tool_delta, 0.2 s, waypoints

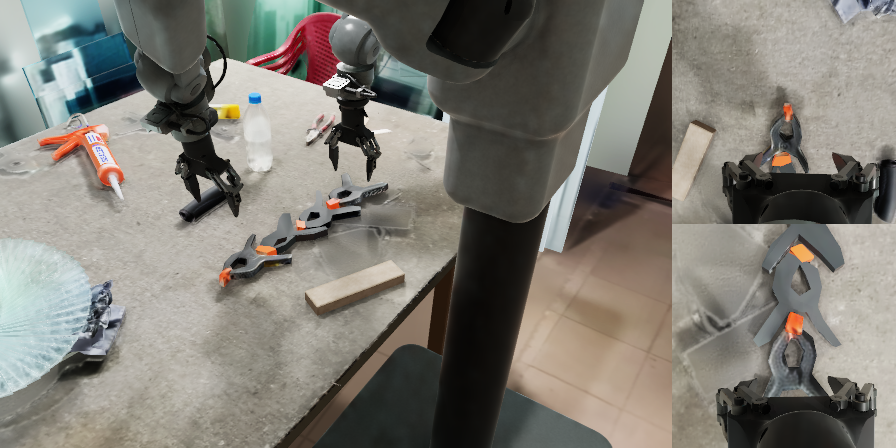R 37 704 1192, 1 100 -1, -83 1 56, 88. L -213 609 915, 10 98 15, -84 0 54, 89. Camera 772, 0 58 82, 100 0 0

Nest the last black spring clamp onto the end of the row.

R499501454499500499501 L500500500500500500501
